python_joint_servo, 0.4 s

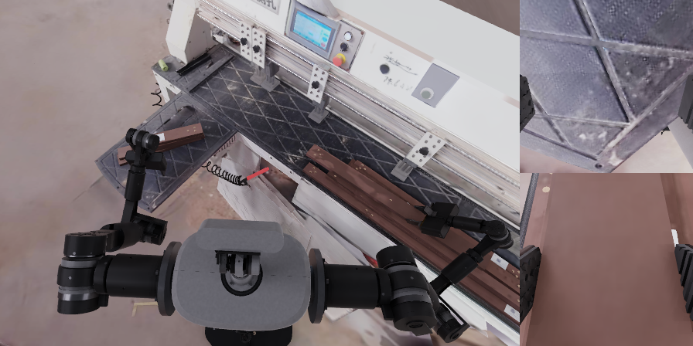R joints -110 53 155 -95 85 117 -79, 341 -659 89, 40 55 -73, 80 -60 -1, 66. L joints -111 -90 103 -109 -4 129 -14, 488 437 73, 0 2 -100, -1 -100 -2, 80. Camera -112 -35 1287, 45 1 -89, 4 -100 1
right.servo_j([-1.913, 0.928, 2.714, -1.657, 1.488, 2.037, -1.373])
right.gripper.move(0.066)
left.servo_j([-1.946, -1.571, 1.795, -1.895, -0.077, 2.257, -0.249])
left.gripper.move(0.080)

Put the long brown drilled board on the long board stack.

right.servo_j([-1.920, 0.942, 2.698, -1.639, 1.474, 2.009, -1.416])
right.gripper.move(0.024)
left.servo_j([-1.943, -1.575, 1.800, -1.896, -0.073, 2.257, -0.253])
